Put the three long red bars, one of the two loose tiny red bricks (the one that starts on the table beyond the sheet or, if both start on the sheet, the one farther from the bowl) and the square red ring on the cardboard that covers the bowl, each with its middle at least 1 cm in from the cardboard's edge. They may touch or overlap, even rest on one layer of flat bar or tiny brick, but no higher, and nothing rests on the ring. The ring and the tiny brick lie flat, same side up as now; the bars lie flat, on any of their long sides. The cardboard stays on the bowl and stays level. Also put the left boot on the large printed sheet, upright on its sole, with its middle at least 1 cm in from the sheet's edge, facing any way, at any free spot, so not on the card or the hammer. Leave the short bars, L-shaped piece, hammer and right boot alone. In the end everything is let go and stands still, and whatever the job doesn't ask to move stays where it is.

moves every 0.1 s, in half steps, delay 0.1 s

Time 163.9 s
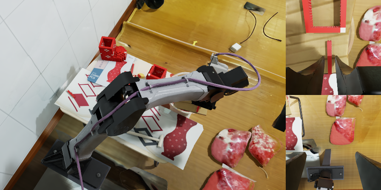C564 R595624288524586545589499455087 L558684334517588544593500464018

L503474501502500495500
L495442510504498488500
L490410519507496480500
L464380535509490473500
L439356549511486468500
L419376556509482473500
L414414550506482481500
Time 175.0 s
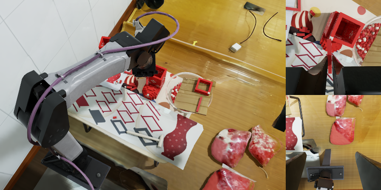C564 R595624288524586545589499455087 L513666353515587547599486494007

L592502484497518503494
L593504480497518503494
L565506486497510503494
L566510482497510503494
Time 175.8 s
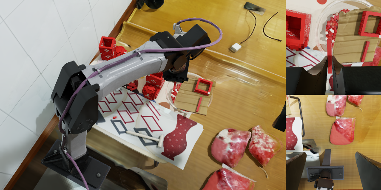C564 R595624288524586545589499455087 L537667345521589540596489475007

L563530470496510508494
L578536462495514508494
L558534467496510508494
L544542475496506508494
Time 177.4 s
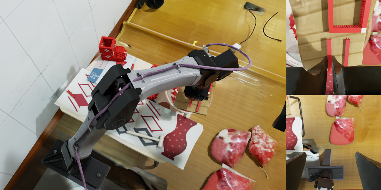C564 R595624288524586545589499455087 L551681337515594532593498464007

L510524492
L510520492
L510518492
L510518492
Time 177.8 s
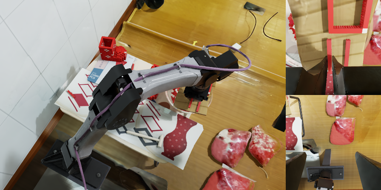C564 R595624288524586545589499455087 L551682337514594531593498463007

L506516493
L504508499
hold
L500498504
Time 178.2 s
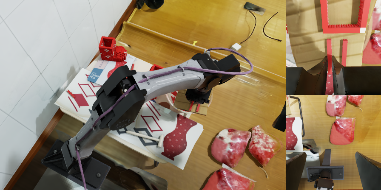C564 R595624288524586545589499455087 L552684336513594530593499463007

hold
hold
hold
hold
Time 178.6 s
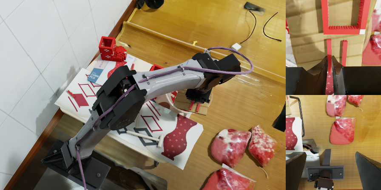C564 R595624288524586545589499455087 L552684336513594531593500464007

L497502499500500500514
L497502499500500500511
L497502499500500500509
hold
L499488498501500497500
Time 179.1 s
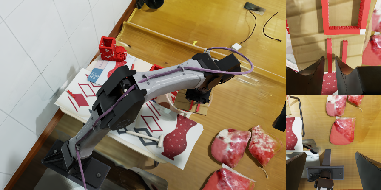C564 R595624288524586545589499455087 L552684336512594531593500464018

L500476500502500495500
L492444512506496487500
L485412523509492479500
L461388545514486474500
L441374569517480470500
L424400576514476475500
L423432568511478483500
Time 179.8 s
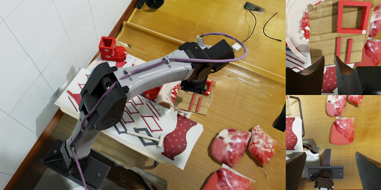C564 R595624288524586545589499455087 L545669344521590539596490472018

L424456554507480491500
L449472534504488494500
L447470535506488493500
L439468538507486491500
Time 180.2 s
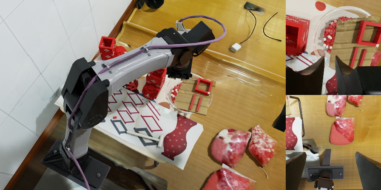C564 R595624288524586545589499455087 L536667351518589542598489482018

L423464546507482491500
L441464535508486493500
L441470531506488493505
L434478529506486493505
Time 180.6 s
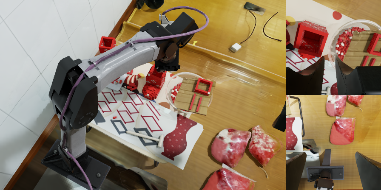C564 R595624288524586545589499455087 L526665358516588546599487491020

L419480535507482495500
L440476527507488495500
L440476523507488495500
L431482522507488495500
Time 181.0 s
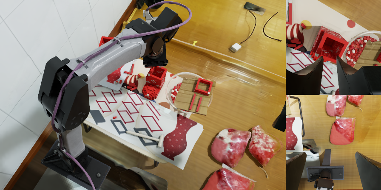C564 R595624288524586545589499455087 L516665363512587548599486500023

L414484526505482496500
L437480520505488496500
L440484516505488496500
L432488513505488496500
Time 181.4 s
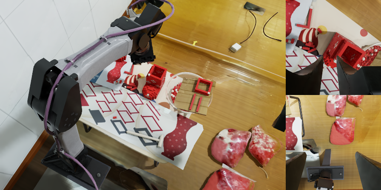C564 R595624288524586545589499455087 L505666366507587549598486510023

L414492515505484496500
L438486511505488496500
L440488505505490496500
L433494504505488496500
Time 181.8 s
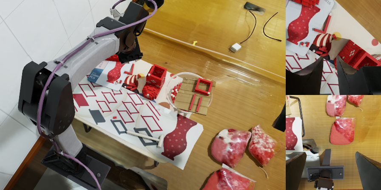C564 R595624288524586545589499455087 L494668369502586550597486520023

L414500505504482499500
L439492504505488496500
L444494498505490496500
L434498495506488498500
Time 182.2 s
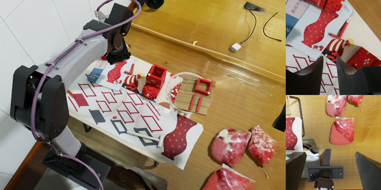C564 R595624288524586545589499455087 L483670370497586551594486530023

L416502493504482499500
L441496497504488499500
L443498491504488499500
L436504488504486499500
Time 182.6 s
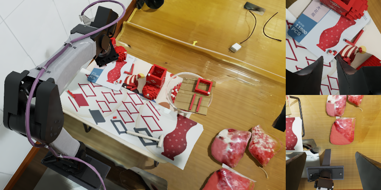C564 R595624288524586545589499455087 L472672369492586550591487539023

L417508484502482499500
L443500490504488499500
L447504484504488499500
L441508479504486499500
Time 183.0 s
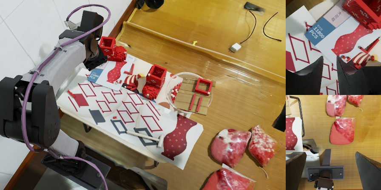C564 R595624288524586545589499455087 L461676367486587548587487548023

L423514471501482497500
L446506482502488499500
L451508478501490497500
L447514473501488497500
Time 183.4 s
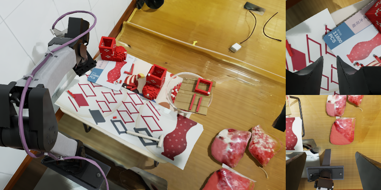C564 R595624288524586545589499455087 L451679364481587545581488558023

L430522462499482498500
L454510475501488497500
L465512475501490497500
L467512476501492497500
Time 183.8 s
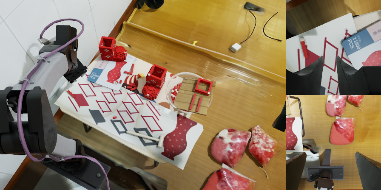C564 R595624288524586545589499455087 L441684359476588541574490566023

L463518469499490498500
L469514473499492498500
L475508479499494498500
L485500489
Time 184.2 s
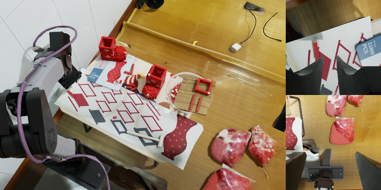C564 R595624288524586545589499455087 L436688354473590535569492572023

L491502493501500497500
L493506492
L492508490499500496500
L494510489
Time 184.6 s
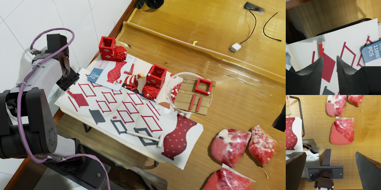C564 R595624288524586545589499455087 L434689353472590534568493573023

L496512489497500497500
L498516488494500496500
L496514491496500495500
L497512493
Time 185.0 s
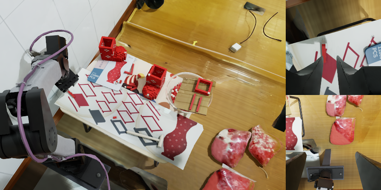C564 R595624288524586545589499455087 L433690352472590533567494574023

L500508494
L502506495
L501506497
L501506497
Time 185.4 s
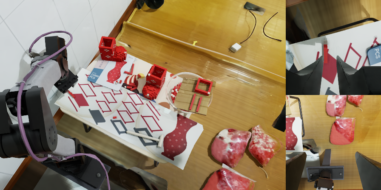C564 R595624288524586545589499455087 L433691351473591532567494574023

L502504499
hold
hold
hold
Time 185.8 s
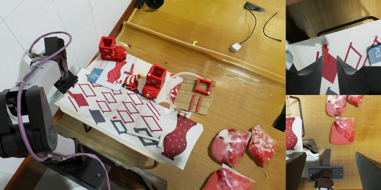C564 R595624288524586545589499455087 L433692351474591532567493574023

hold
L499510496496500500500
L496520491491500499500
L500530487487500499500
L501534487487500499500
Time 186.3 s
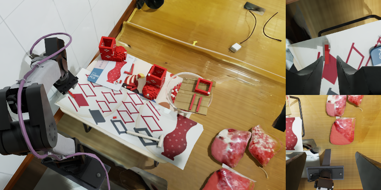C564 R595624288524586545589499455087 L433694350475593528567496574023

L503526490489500500500
L502518493493500498500
L499506498
hold
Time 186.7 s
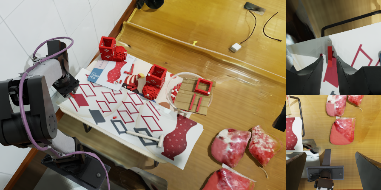C564 R595624288524586545589499455087 L433698348476594523567499574023

hold
hold
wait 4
L501500502501500502478
L500500500501500502478
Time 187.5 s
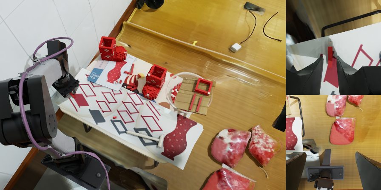C564 R595624288524586545589499455087 L433698348476594523567499574009

L500500500500500500491
L500500500498500501494
L501488504503500501494
L498478507508500504494
L499460513517500504494
L496444518523500504494
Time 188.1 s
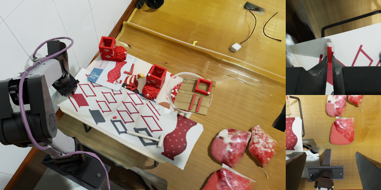C564 R595624288524586545589499455087 L433697349476594525567498574007

L496434518526500505494
L497434516526500505494
L498452511518500504494
L498470507512500504494
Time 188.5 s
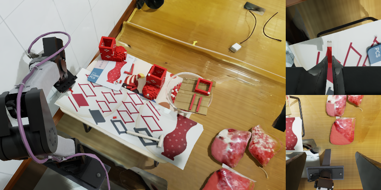C564 R595624288524586545589499455087 L433689351474590536567491573007

L501484502
L501486502
L499486503
L498486501
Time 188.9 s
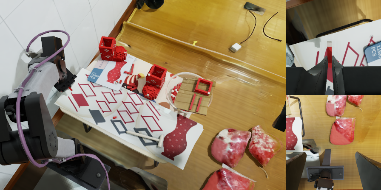C564 R595624288524586545589499455087 L433688352473589537567490573007

L498488501
L498492501
hold
hold
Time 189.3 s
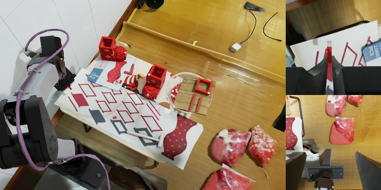C564 R595624288524586545589499455087 L432687352473588538567489573007

hold
hold
L518492514499508498494
L537484531499516498494
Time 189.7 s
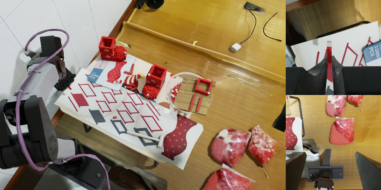C564 R595624288524586545589499455087 L433687352472588538568490573007

L554472548502522499494
L562462562504526499494
L564462563502526499494
L543476546502518499494
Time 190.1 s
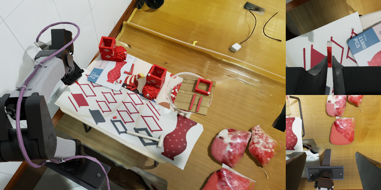C564 R595624288524586545589499455087 L443682358478588542577489563007

L547478544502518499494
L557476543500520500494
L573470552502524499494
L555476543502518499494
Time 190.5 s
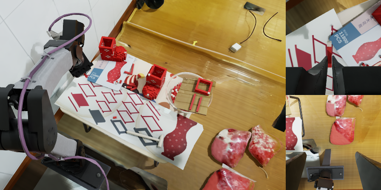C564 R595624288524586545589499455087 L452678364483588545584489553007

L555480537500518500494
L563480536500520500494
L579476541500524500494
L560480533500518500494
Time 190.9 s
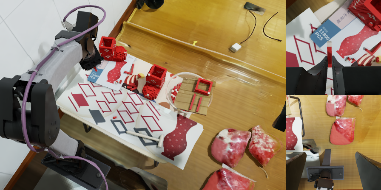C564 R595624288524586545589499455087 L462675368488587547589489544007

L561482531500518500494
L567482526500520500494
L583480528500524500494
L565486525500520500494
